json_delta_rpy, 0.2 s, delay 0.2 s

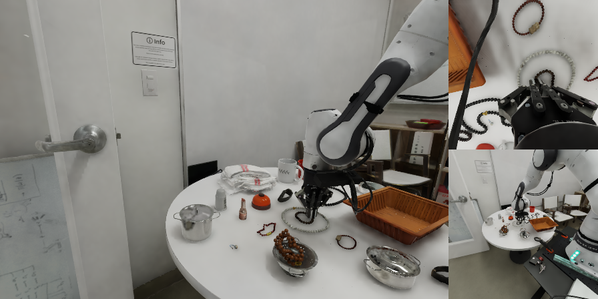R 629 -62 13, 1 0 -100, 61 80 0, 6. Camera 430 639 403, 61 -75 -25, -78 -63 1

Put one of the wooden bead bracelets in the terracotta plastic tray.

{"arm": {"position": {"x": -3.4, "y": -2.3, "z": 29.2}, "grip": 0.00}}
